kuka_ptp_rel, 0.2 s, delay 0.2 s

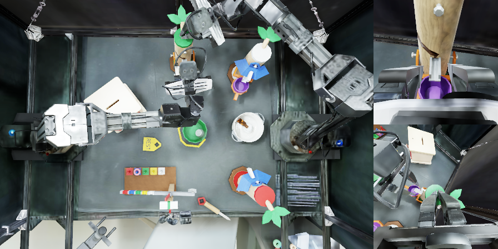R joints -49 19 -16 -137 -66 81, 306 -13 245, -14 71 -69, 79 50 35, 0. L joints 7 37 -19 63 80 -110, 244 -22 139, 87 9 -48, 13 -99 5, 34. Camera 2 -3 852, 6 -3 -100, 0 -100 3

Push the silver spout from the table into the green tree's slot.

R: PTP_REL {A1 0.03, A2 -0.44, A3 -2.47, A4 -0.98, A5 -1.79, A6 1.93}
L: PTP_REL {A1 -0.18, A2 0.14, A3 -0.14, A4 -0.06, A5 0.22, A6 -0.12}
L: GRIP(34.2)
